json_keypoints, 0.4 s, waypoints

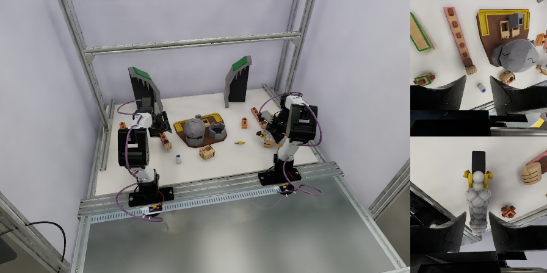R 190 -359 82, 17 22 -96, 84 -54 2, 55. L 286 214 125, 57 -32 -76, -4 -93 37, 59. Camera -687 178 999, 72 -13 -69, -18 -98 0
{"right": {"points": [170.0, -385.4, 197.7, 158.4, -338.9, 81.5, 221.3, -379.1, 83.1]}, "left": {"points": [218.4, 253.0, 216.2, 284.7, 177.3, 139.9, 288.1, 250.9, 110.9]}}

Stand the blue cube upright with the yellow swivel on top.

{"right": {"points": [169.8, -385.3, 197.7, 157.9, -338.5, 81.5, 221.5, -379.2, 83.1]}, "left": {"points": [198.9, 293.1, 199.3, 224.0, 246.7, 84.4, 244.1, 323.6, 85.2]}}
